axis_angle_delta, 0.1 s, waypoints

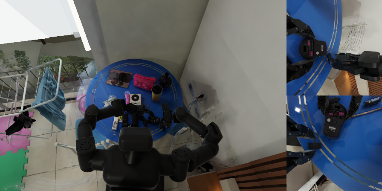R 359 -204 37, 1 0 -100, 16 -99 0, 36. L 421 -101 31, -13 -83 -54, -99 17 -2, 66. Camera -129 -42 1389, 49 2 -87, 9 -100 2

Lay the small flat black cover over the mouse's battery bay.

right position: -0.2 0.0 -0.6; rotation: 0.32 0.84 -0.44 0.1; gripper: 3.6
left position: 0.1 0.1 0.0; gripper: 5.2
